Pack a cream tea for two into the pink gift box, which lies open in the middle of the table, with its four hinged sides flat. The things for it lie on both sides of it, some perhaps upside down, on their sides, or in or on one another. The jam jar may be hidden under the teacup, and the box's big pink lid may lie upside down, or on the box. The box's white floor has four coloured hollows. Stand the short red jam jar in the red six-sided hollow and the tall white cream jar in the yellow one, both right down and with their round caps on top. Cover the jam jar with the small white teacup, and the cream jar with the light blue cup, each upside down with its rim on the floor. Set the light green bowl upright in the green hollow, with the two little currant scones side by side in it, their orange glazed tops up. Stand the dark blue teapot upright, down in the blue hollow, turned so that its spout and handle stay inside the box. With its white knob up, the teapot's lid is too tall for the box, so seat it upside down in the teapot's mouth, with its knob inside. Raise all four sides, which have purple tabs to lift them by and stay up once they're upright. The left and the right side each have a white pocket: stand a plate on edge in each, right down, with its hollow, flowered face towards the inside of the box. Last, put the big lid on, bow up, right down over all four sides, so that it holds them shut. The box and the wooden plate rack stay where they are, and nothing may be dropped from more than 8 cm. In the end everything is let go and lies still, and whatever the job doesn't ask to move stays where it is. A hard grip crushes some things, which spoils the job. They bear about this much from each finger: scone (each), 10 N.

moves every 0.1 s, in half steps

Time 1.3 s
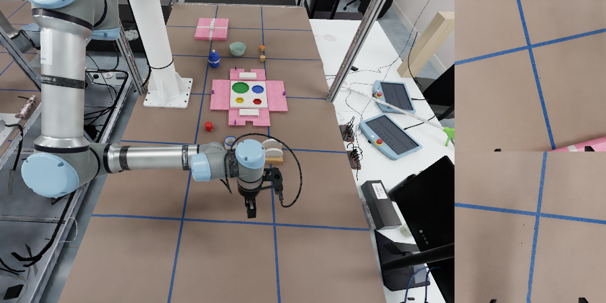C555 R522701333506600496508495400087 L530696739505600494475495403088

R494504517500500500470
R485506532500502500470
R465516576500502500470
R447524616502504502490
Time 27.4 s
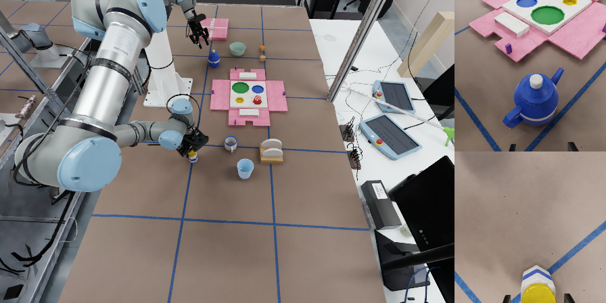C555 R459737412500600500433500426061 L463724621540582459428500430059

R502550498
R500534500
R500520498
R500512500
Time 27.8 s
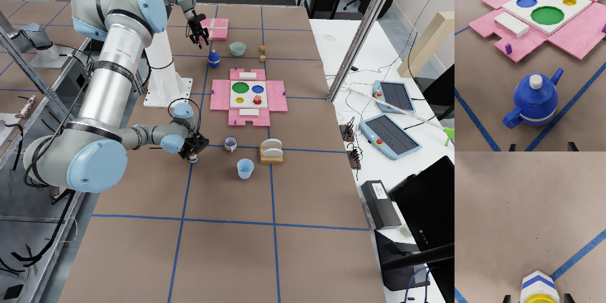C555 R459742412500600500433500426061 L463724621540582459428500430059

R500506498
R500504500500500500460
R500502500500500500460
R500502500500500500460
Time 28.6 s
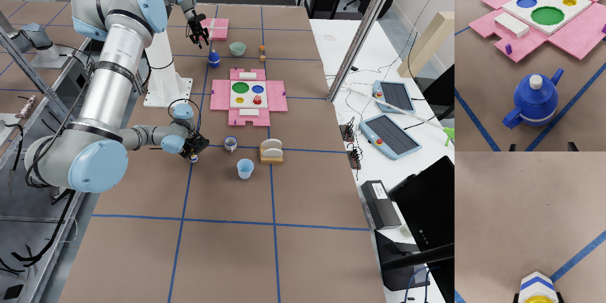C555 R459742412500600500433500426041 L463724621540582459428500430059

R500500498500500500460
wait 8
R500486498
R500472498
R512452521
R526432544500504500490
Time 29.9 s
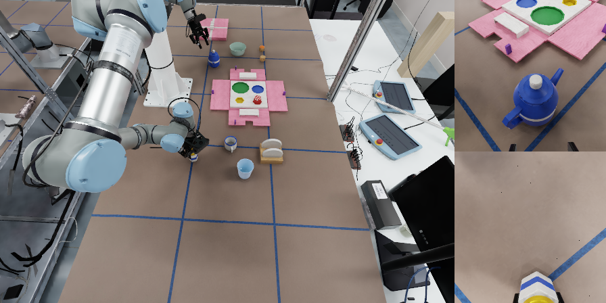C555 R459740412500600500433500426041 L463724621540582459428500430059

R553438591500508500490
R579448633500512500490
R598460667500514500490
R611466688500516500490
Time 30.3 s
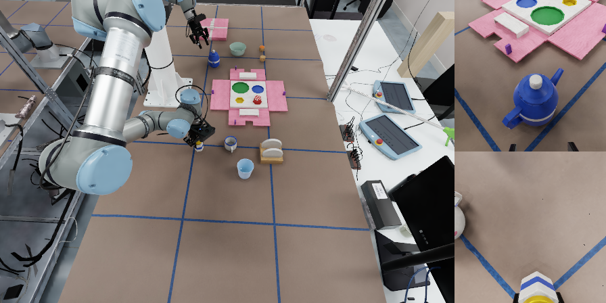C555 R467734426500600500430500429041 L463724621540582459428500430059

R615470698500518500490
R620472703500518500490
R620474703500520500490
R622476703500520500490
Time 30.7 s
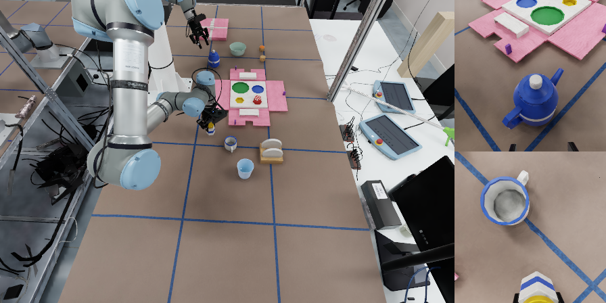C555 R481732451500600500425500434041 L463724621540582459428500430059

R622474705500518500490
R622474705500518500490
R622474705498518500490
R622476705498518500490
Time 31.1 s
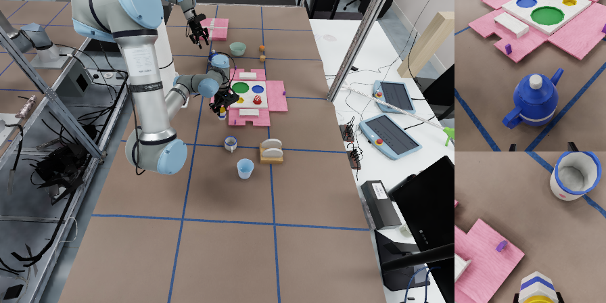C555 R496729475500600500420500440041 L463724621540582459428500430059

R622476705498520500490
R622476705500520500490
R615482694500518500490
R608490681500518500490
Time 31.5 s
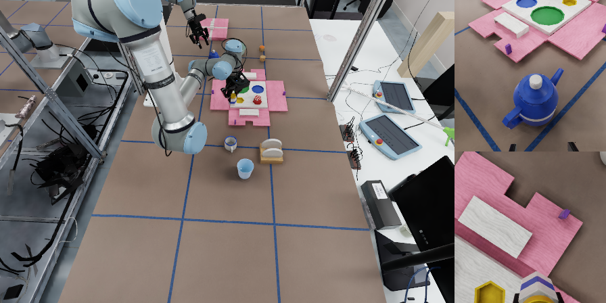C555 R510727500500600500415500447041 L463724621540582459428500430059

R581510637500512500490
R558530597500510500490
R536536557
R519536530
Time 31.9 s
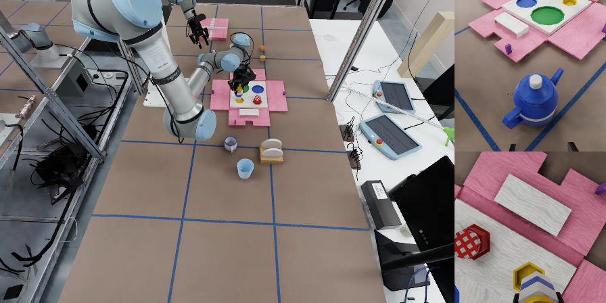C555 R518730513500600500413500451041 L463724621540582459428500430059

R509526515
R503518508
R502510504
R500504502
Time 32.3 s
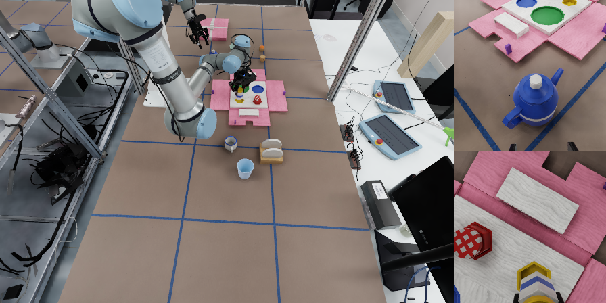C555 R519732515500600500413500451041 L463724621540582459428500430059

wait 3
R502502500
R502504498
R504510498
R504516498
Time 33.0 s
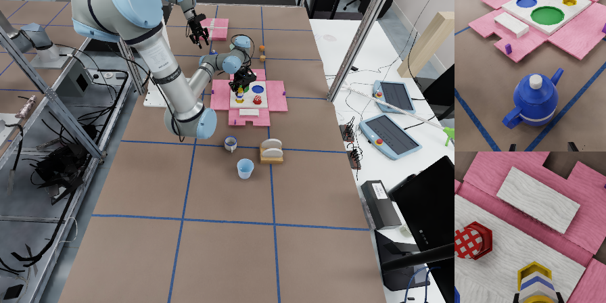C555 R519733515500600500413500451041 L463724621540582459428500430059

R504522498
R502526498
R502526498
R500524496
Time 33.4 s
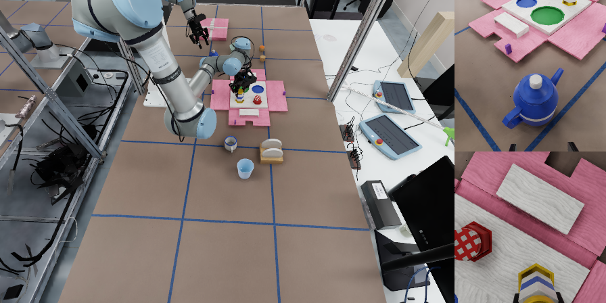C555 R520735515500600500413500451041 L463724621540582459428500430059

R500522496
R500520496
R500520496
R500522496
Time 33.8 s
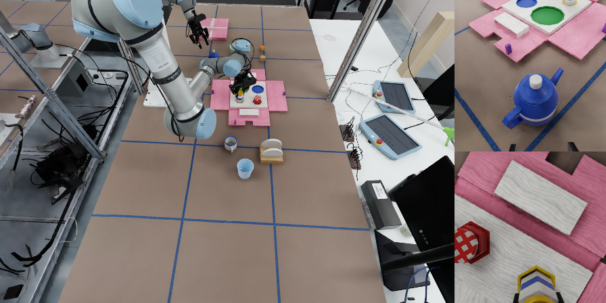C555 R520738515500600500413500451041 L463724621540582459428500430059

R500520496
R500500500
R500500500
hold
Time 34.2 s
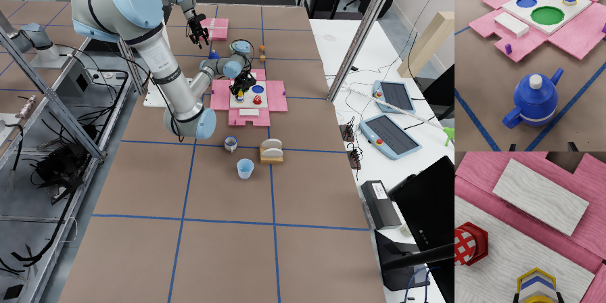C555 R520739515500600500413500451041 L463724621540582459428500430059

hold
hold
R500498500500500500516 L515500489500500500529
R500498500500500500516 L530500477500502500529
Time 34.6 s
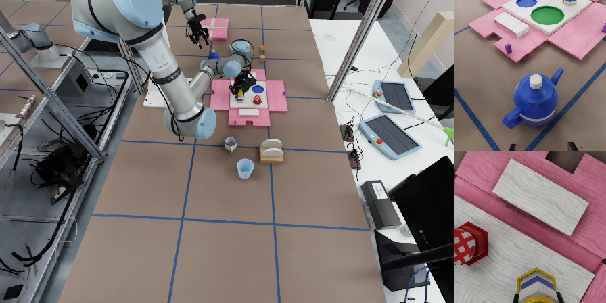C555 R520739515500600500413500451041 L463724621540582459428500430059

R500480500500500500516 L556506454500504500529
R500462500500500500516 L576512434500506500529
R494440475500500500517 L576528430500506500515
R491424447 L570542433
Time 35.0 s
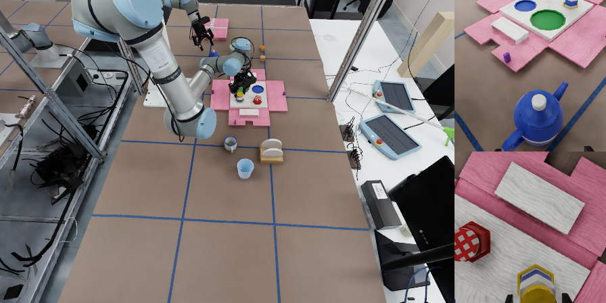C555 R519735514500600500413500451057 L470726615539582458427500432088

R478434392500504500500 L559554442
R465450345 L549562449
R455466307500508500500 L542562458
R449478286500508500500 L535560463
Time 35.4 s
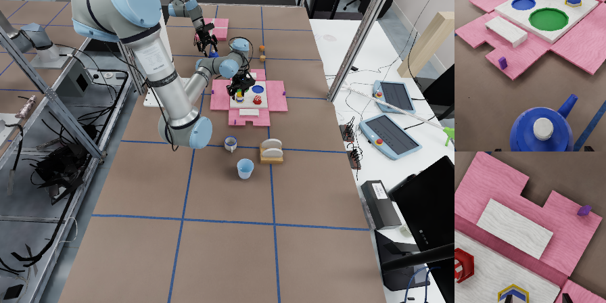C555 R516728499500600500412500453058 L476733609539582458426500432088

R448482274500508500500 L527548471
R446484270500508500500 L520536478
R446484270500508500500 L515522485
R446486272500508500500 L509512489
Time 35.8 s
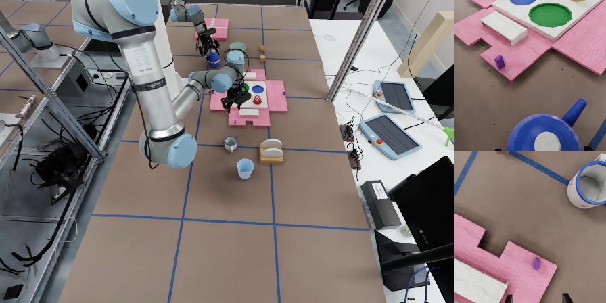C555 R510727471500600500410500456058 L479738606539582458426501433088

R450486292500508500500 L505506493
R454488312500508500500 L504502496
R464490353 L502500496500500500460
R473492388 L502500498500500500460
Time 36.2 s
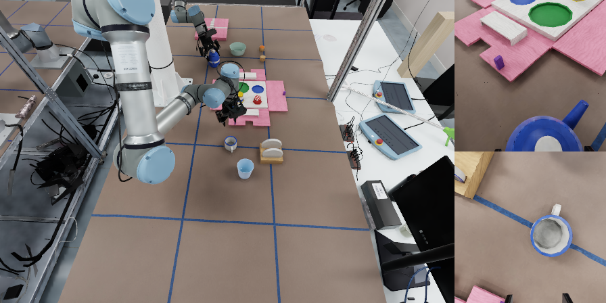C555 R504725449500600500409500459058 L480739605539582458426500433088

R483494427 L502500498500500500460
R490496457
R496498476 L500500500500500500460
R497500488 L500500502500500500460
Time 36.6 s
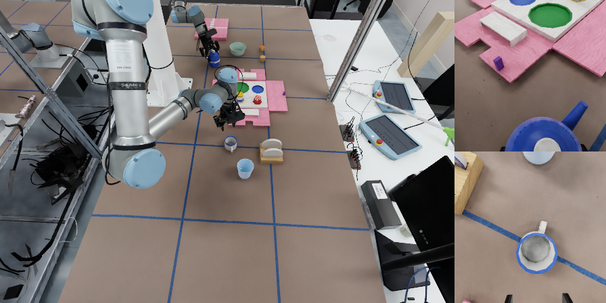C555 R503724442500600500409500459058 L480739605539582458426500433077

R499500494 L500500502500500500460
hold
hold
hold
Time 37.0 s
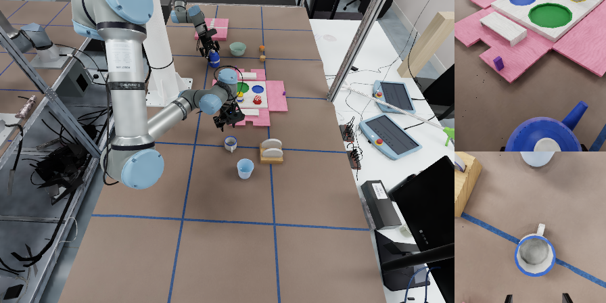C555 R502724441500600500409500459058 L480739605539582458426500433077

hold
hold
hold
hold
hold
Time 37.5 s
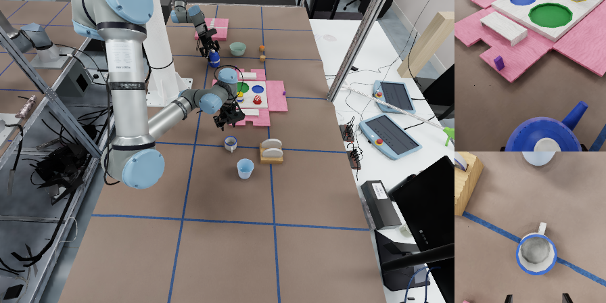C555 R503724442500600500409500459058 L480739605539582458426500433077

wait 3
L500488498
L500476498
L515454485
L529434469500502500490
L568438433500504500490
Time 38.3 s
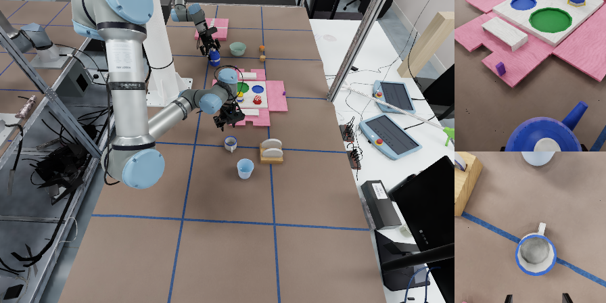C555 R503725442500600500409500459058 L481735604539582458426501433077

L603448400500506500490
L630460371498508500490
L649468355498510500490
L660476348500510500490
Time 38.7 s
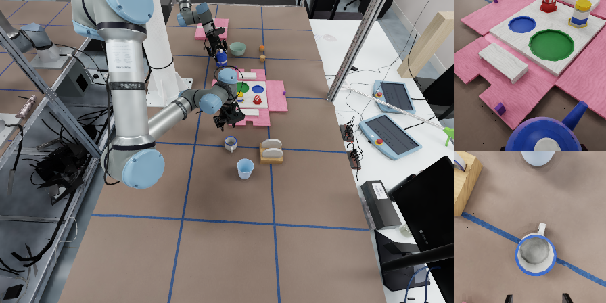C555 R503725441500600500409500459058 L495730591537582457424500435077

L666476343500510500490
L668478341500510500490
L669478339500510500490
L669478339498510500490
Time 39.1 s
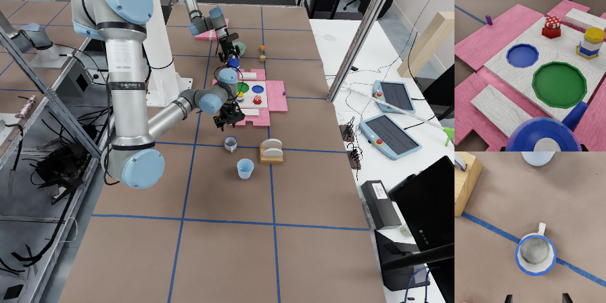C555 R503725442500600500409500459058 L515728572536582455421500438077

L669476339498510500490
L669476339498510500490
L668476341500510500490
L655486353500510500490
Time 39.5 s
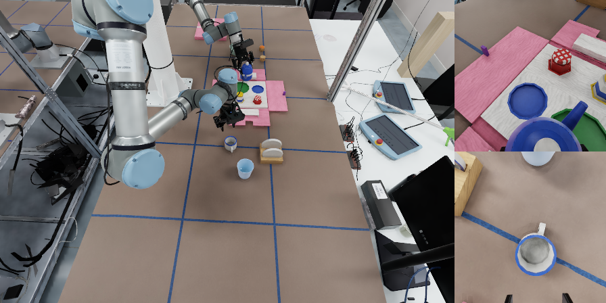C555 R503725442500600500409500459058 L535726553533582453419500442077

L642496364500508500490
L607514397500506500490
L573530427
L544534456
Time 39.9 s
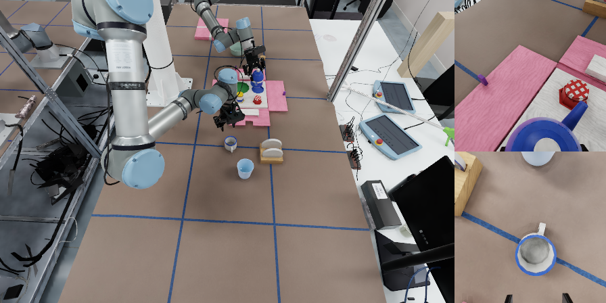C555 R503725442500600500409500459058 L549728540532582453417500444077

L524532476
L513522487
L507512491
L503506494
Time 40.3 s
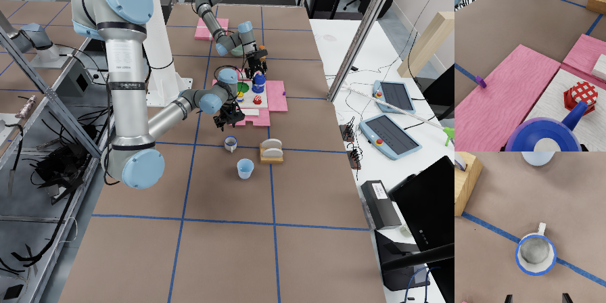C555 R503725442500600500409500459058 L551731538532582453417500444077

L499500494
L499498494
L499498494
L499498494
L500498496
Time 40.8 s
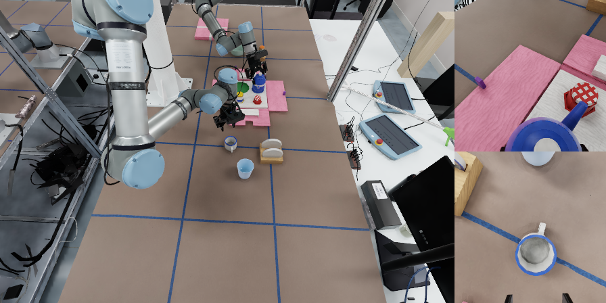C555 R503725442500600500409500459058 L551731538532582453417500444077

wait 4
L498502500
L496506502498500498490
L496512502
L496518502
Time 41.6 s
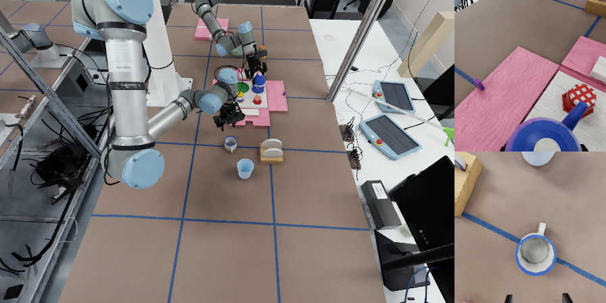C555 R503724442500600500409500459058 L551731537532581452417500444077

L498522504
L500522504
L500518504
L500514504
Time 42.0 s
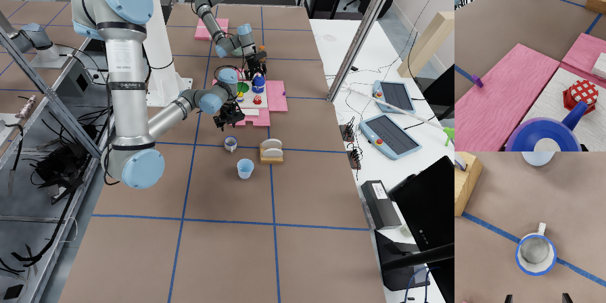C555 R503724442500600500409500459058 L550734538533581452417500444077

L500508502
L500504502
hold
hold
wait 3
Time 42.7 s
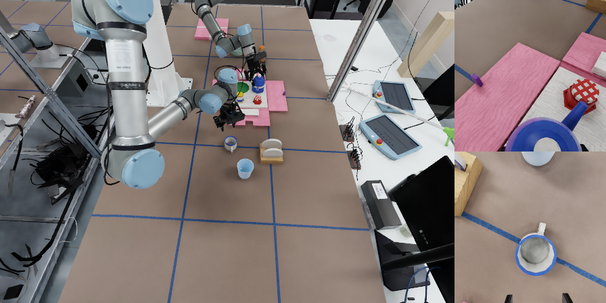C555 R503724442500600500409500459058 L550734538533581451417500444077

L500502502500500500514
L500502500500500500511
L500502500500500500511
L500502502500500500511
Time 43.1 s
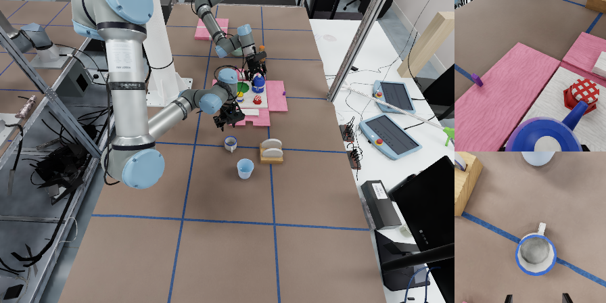C555 R503724442500600500409500459058 L551734538533581451417500444084

L500502500500500500508
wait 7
L495486509
L490472517
L474442541
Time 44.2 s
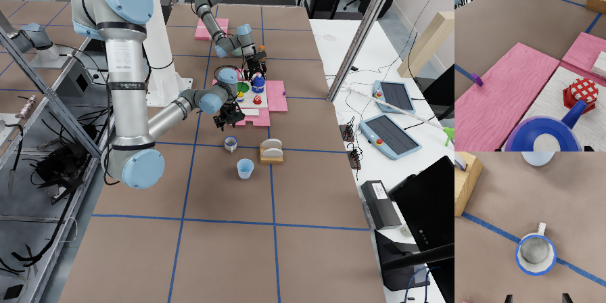C555 R503724442500600500409500459058 L550734538533581451417500444088

L462416564504500500500
L447406600510498503460
L436406629515496507460
L425420660523492510460
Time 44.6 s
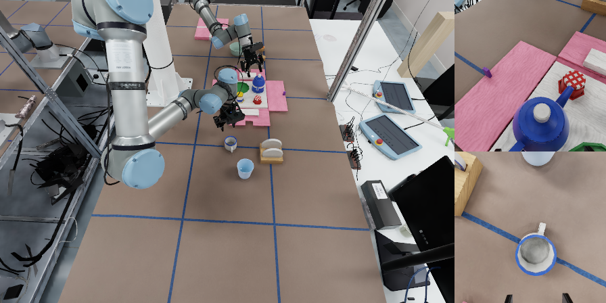C555 R503724442500600500409500459058 L544724549532583454417501444080

L417436683527490511490
L410452697531490513460
L407464706536490515467
L406476710536490515478
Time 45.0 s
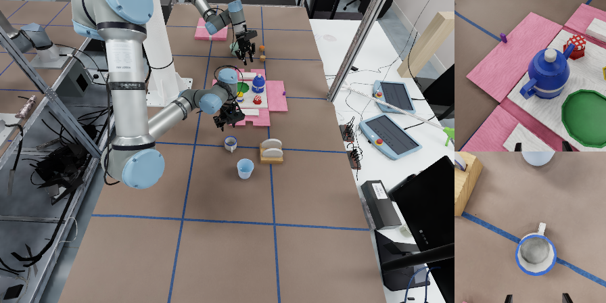C555 R503724442500600500409500459058 L533718571529590466420504441041

L404484712538488516478
L404492712538488516491
L404500712538488516500
L404508712536488517500
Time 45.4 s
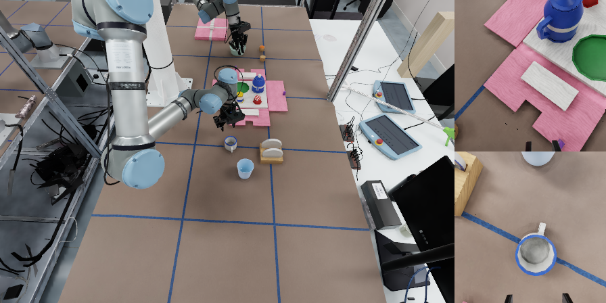C555 R503724442500600500409500459058 L522717596524595482422508438026

L402516712536488517500
L402524710536490517500
L401530708536490517500
L412532689534490515500
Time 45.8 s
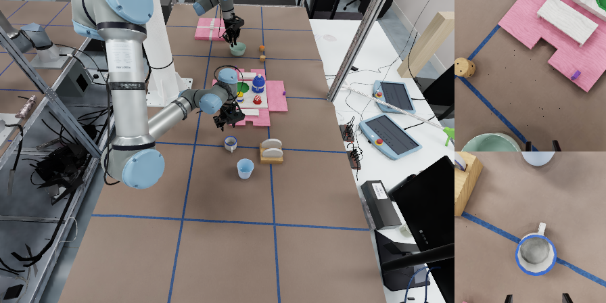C555 R503724442500600500409500459058 L511720622518598498424512436026

L420532670529492513500
L438526633523492510500
L453520601517494506500
L470512565513496505500
